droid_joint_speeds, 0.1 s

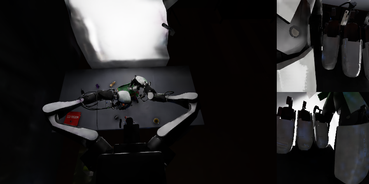R joints -32 -68 55 -126 -40 115, 455 -3 144, 2 97 -24, -100 2 0, 0, tips 40 85 66, 40 60 72, 24 76 9, 40 74 -4, 55 73 -17. L joints 17 -54 44 -61 25 127, 277 37 138, -64 -20 -74, 34 -94 -4, 9, tips 33 -88 69, 32 -52 72, 19 -71 12, 33 -72 -1, 47 -71 -13. Camera -169 -33 1194, 48 -3 -88, -4 -100 1

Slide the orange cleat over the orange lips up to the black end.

[0.00, 0.01, -0.01, 0.01, 0.00, -0.02, 1.00, 0.000, 0.000, 0.000, 0.000, 0.000, 0.000, 0.000, 0.000, 0.000, 0.000, 0.000, 0.000, 0.000, 0.000, 0.000, 0.02, -0.04, -0.04, 0.18, -0.11, -0.09, 1.00, 0.000, 0.000, 0.000, 0.000, 0.000, 0.000, 0.000, 0.000, 0.000, 0.000, 0.000, 0.000, 0.000, 0.000, 0.000]
